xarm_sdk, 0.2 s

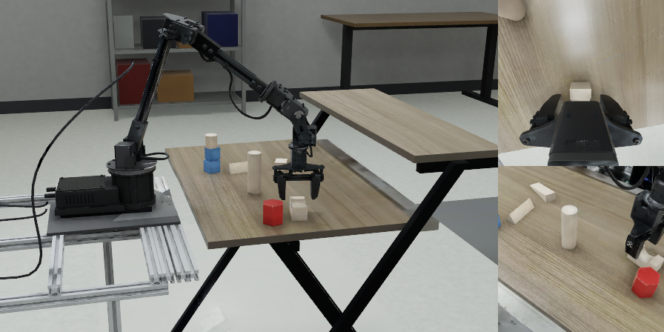R 322 -98 43, 1 0 -100, 98 -18 1, 55. Camera -15 -1299 494, 18 93 -30, 98 -19 0
arm.set_servo_cartesian([321.6, -97.7, 43.1, 179.3, -0.1, 79.8])
arm.set_gripper_position(842)

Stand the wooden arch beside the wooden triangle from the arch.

arm.set_servo_cartesian([322.0, -96.5, 33.9, 180.2, -0.2, 80.0])
arm.set_gripper_position(843)
